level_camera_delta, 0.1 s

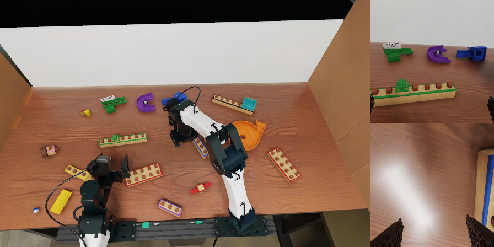R -5 886 498, 1 100 0, 90 -1 45, 59. L -277 793 379, 9 9 99, 99 -8 -8, 103. Camera 964, 0 83 56, 100 0 0

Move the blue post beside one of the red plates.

R510498509501500501499 L500500500
